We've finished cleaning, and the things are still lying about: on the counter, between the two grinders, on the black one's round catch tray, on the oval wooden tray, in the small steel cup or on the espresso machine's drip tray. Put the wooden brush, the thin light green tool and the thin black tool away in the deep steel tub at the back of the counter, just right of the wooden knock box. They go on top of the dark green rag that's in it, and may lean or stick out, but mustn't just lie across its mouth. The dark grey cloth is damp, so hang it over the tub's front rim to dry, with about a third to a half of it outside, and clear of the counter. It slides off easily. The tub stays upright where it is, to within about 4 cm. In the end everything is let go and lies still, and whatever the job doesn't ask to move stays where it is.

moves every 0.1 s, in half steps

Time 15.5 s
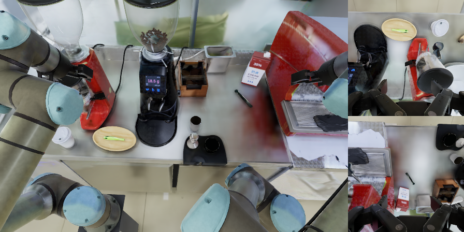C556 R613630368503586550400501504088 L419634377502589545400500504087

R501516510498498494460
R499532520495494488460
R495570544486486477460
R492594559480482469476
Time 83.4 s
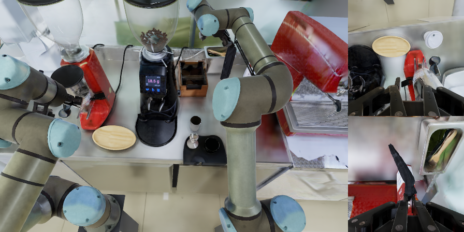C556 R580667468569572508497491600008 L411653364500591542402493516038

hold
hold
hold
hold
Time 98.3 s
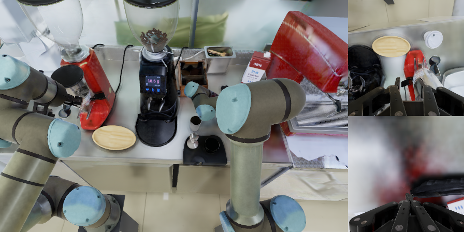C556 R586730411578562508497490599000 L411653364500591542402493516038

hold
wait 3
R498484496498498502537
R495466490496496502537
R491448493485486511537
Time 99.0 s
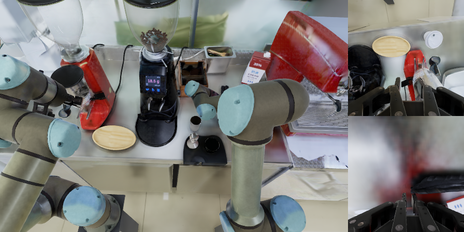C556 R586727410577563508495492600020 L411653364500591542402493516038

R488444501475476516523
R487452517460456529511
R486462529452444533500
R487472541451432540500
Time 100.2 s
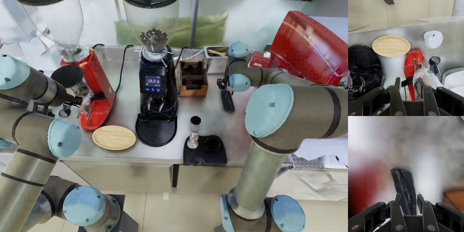C556 R578712429509599513401507515037 L411653364500591542402493516038

R492486525499452520500
R497494510501478510500
R498494506500490504500
hold
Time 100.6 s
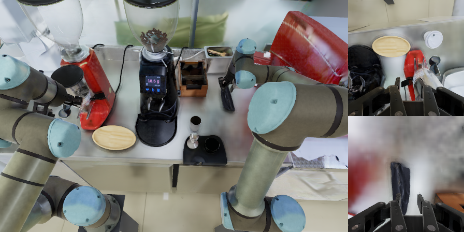C556 R577711431500599514400500500037 L411653364500591542402493516038

hold
hold
hold
R498514502496498500488
R498528502492498501488
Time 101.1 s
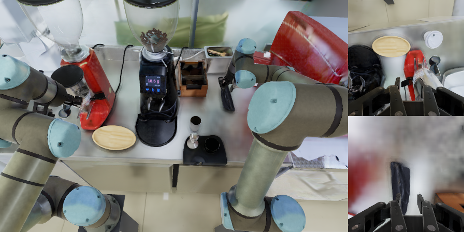C556 R577712431500599513400500500032 L411653364500591542402493516038

R494558504484494499488
R492578507480492499500
R492586507482492499500
R494582504486494501500
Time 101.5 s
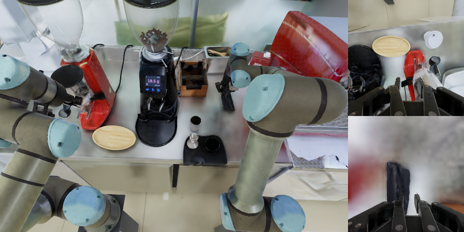C556 R576725432500600502400500496025 L411653364500591542402493516038

R496558500494498500500
R498540502
R500524500
R500522500
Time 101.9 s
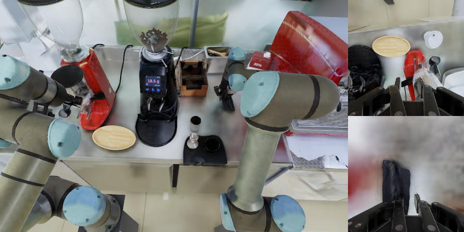C556 R576732432500600500400500495025 L411653364500591542402493516038

R500514498
R500506498
hold
hold
hold
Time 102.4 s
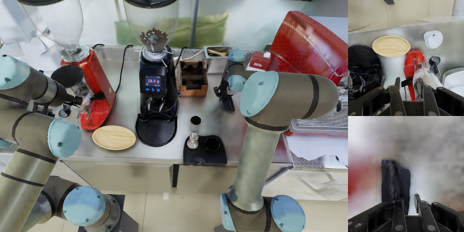C556 R576733432500600500400500495025 L411653364500591542402493516038

R500502500498500500475
R500502500498500500475
R500500500500500500476
R500500500500500500490
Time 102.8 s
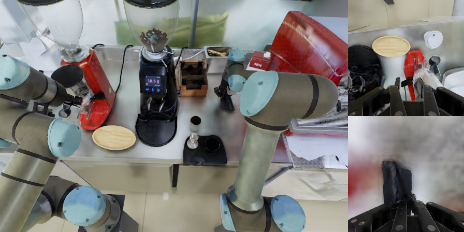C556 R576734432500600500400500495010 L411653364500591542402493516038

R500500500500500500490
R500498502500500500490
hold
hold
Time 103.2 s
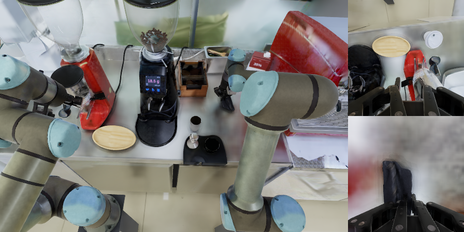C556 R576733432500600500400500495010 L411653364500591542402493516038

hold
hold
R502492500
R504484500
R510466499
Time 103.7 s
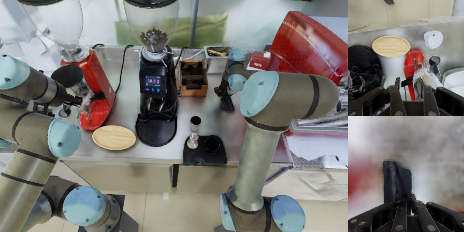C556 R576732432500600499400500495010 L411653364500591542402493516038

R514454501
R520444501
R522442500
R524444502
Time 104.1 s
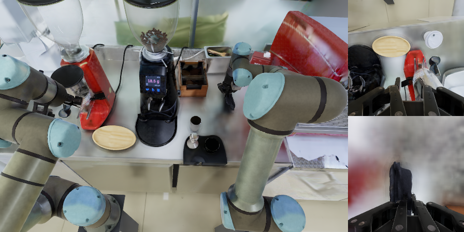C556 R579723432500600499400500495010 L411653364500591542402493516038

R524448500
R520460501
R516466501
R508482501
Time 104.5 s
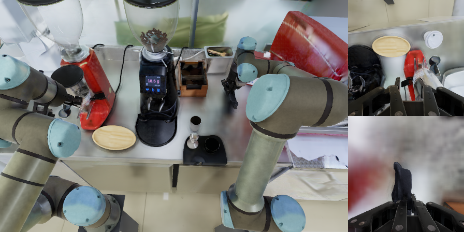C556 R582717431500600500400500495010 L411653364500591542402493516038

R504488502
R500496502
R500496502
R500496502
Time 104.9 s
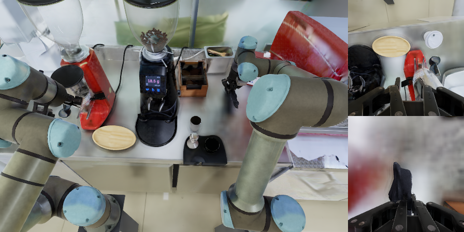C556 R582716432500600500400500495010 L411653364500591542402493516038

R500496502
hold
hold
hold
hold
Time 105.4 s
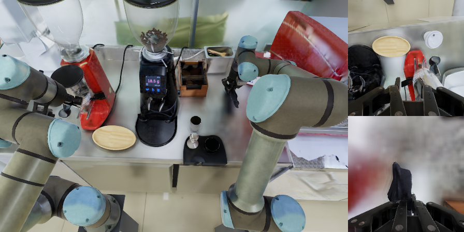C556 R582716432500600500400500495010 L411653364500591542402493516038

hold
hold
R494506496
R487514493
R475526488
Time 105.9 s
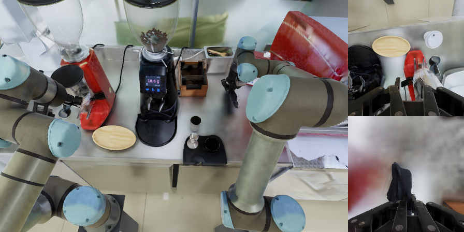C556 R581717431500600500400500495010 L411653364500591542402493516038

R467534484
R455542481
R450544477
R452546479
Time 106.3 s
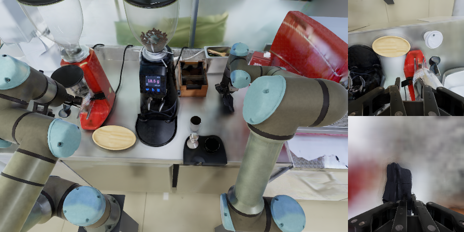C556 R573723428500600500400500495010 L411653364500591542402493516038

R457548481
R467544488
R473540490
R486532495
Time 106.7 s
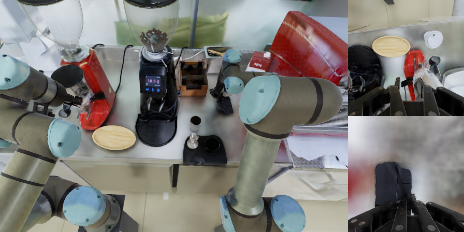C556 R568730426500600500400500495010 L411653364500591542402493516038

R490528495
R496516496
R496510496
R498504498
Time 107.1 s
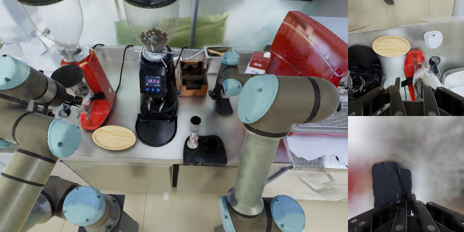C556 R567732426500600500400500495010 L411653364500591542402493516038

R498504498
R500504498
R500504498
R500504498
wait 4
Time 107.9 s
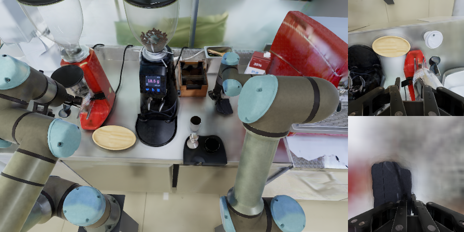C556 R567733426500600500400500495010 L411653364500591542402493516038

R500500500500500500525
R500500500500500500525
R500498500500500500525
R500498500500500500514
